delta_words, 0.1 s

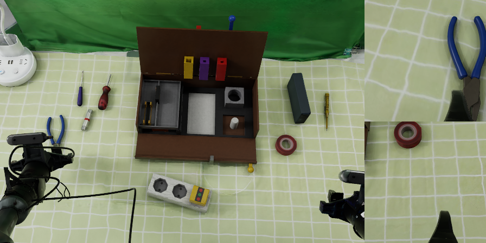R 354 852 213, 3 82 57, 100 1 -6, 47. L -346 960 361, -10 72 69, 99 0 14, 41. Camera 1027, 0 91 42, 100 0 0

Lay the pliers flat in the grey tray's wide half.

R down 2 tipaway 0 open 1 L down 3 tipaway 0 open 1
